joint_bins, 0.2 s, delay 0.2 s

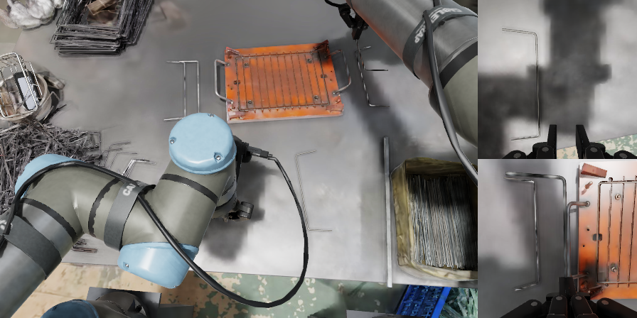R joints -75 -123 -74 -71 89 187, 722 -222 130, 0 0 -100, -14 99 0, 2. L joints -106 -67 -138 -67 91 -5, 236 75 116, 0 0 -100, -19 -98 0, 22. Camera 78 4 750, 40 6 -91, 8 -100 -3

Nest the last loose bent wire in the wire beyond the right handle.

120 126 116 143 128 120 1 139 122 117 147 129 139 64
